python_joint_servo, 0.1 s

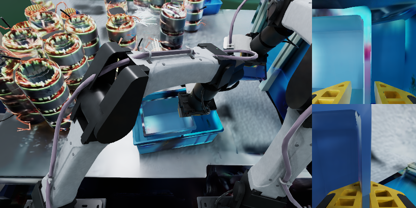R joints -15 105 93 -52 -10 -94, 437 -318 173, 45 7 -89, 88 -17 44, 2. L joints -57 129 112 -70 -14 -66, 277 -124 83, 23 10 -97, 16 -98 -6, 24. Camera -81 -1 569, 63 -2 -77, -2 -100 1
right.servo_j([-0.266, 1.841, 1.621, -0.915, -0.178, -1.642])
right.gripper.move(0.002)
left.servo_j([-0.998, 2.250, 1.949, -1.230, -0.242, -1.145])
left.gripper.move(0.024)

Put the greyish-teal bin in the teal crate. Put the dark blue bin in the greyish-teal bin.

right.servo_j([-0.223, 1.804, 1.623, -0.965, -0.164, -1.620])
right.gripper.move(0.000)
left.servo_j([-0.981, 2.063, 1.842, -1.249, -0.246, -1.091])
